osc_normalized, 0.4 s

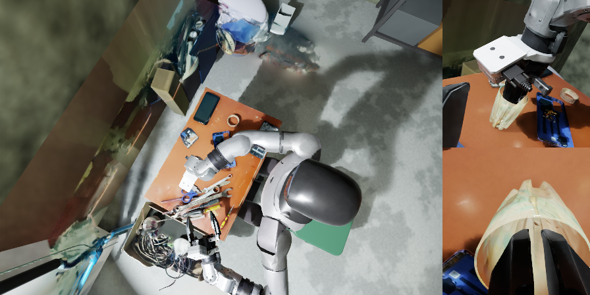R 293 50 59, 1 -1 -100, 100 -8 1, 7. L 201 193 191, 65 -76 -1, -71 -62 34, 77. Camera 173 94 933, 9 -19 -98, -90 -44 0

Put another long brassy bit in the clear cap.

[0.006, 0.003, 0.113, 0.000, 0.000, 0.000, 0.85, 0.000, 0.000, 0.000, 0.000, 0.000, 0.000, -0.92]
